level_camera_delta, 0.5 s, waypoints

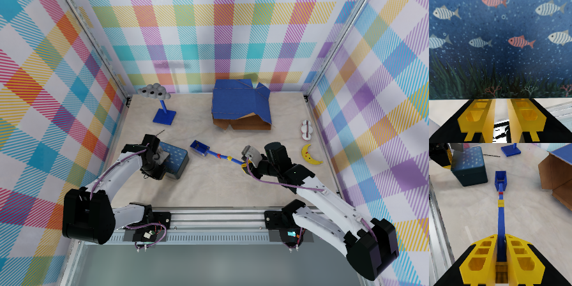R 120 723 315, -63 66 41, 55 1 83, 11. L -274 794 300, 1 100 6, 93 2 -38, 16. Camera 850, -1 86 51, 100 2 0

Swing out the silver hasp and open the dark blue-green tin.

R508516501501502497489 L500500500500500500496
